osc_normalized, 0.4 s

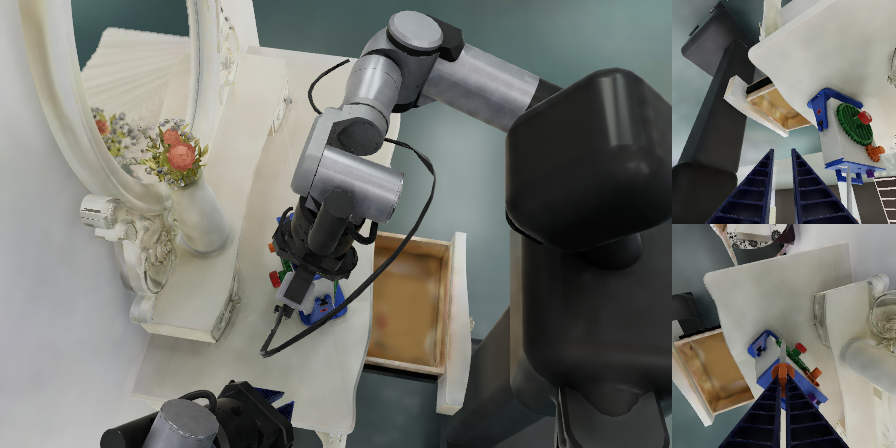R 387 -19 320, 24 8 -97, 95 -23 21, 7. L 385 168 250, -28 -43 -86, 84 -54 0, 20. Camera 280 334 1124, 7 -49 -87, -99 -14 0

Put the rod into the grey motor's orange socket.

[0.043, -0.179, 0.061, 0.005, 0.125, -0.436, 1.00, 0.003, 0.004, 0.000, 0.004, -0.003, 0.002, 0.61]
